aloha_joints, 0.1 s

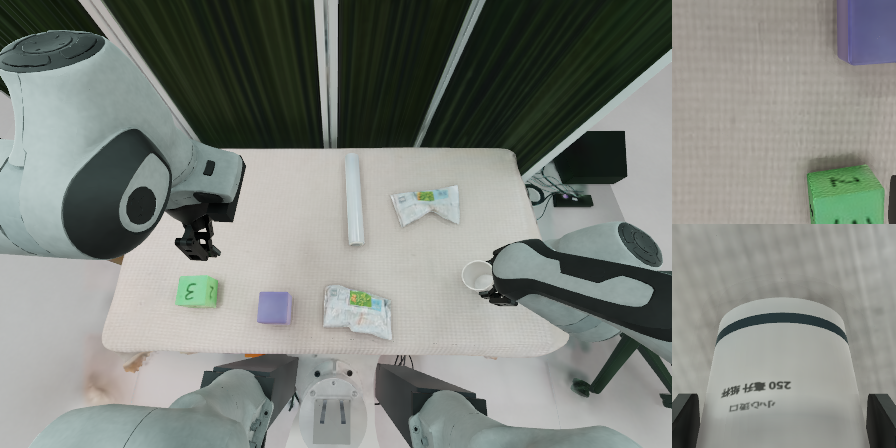R joints 26 -8 -45 -166 7 158 30, 330 -334 76, 2 15 -99, -98 19 1, 65. L joints 1 -40 0 -154 -1 112 44, 324 254 298, -4 -1 -100, -100 -4 4, 85. Camera 160 30 766, 38 3 -92, 9 -100 1
[0.015, -0.691, -0.007, -2.680, -0.013, 1.951, 0.769, 1.00, 0.449, -0.145, -0.793, -2.893, 0.125, 2.758, 0.527, 0.76]

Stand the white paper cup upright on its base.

[0.015, -0.691, -0.007, -2.680, -0.013, 1.951, 0.769, 1.00, 0.674, -0.061, -1.105, -2.790, 0.694, 2.534, -0.066, 0.76]
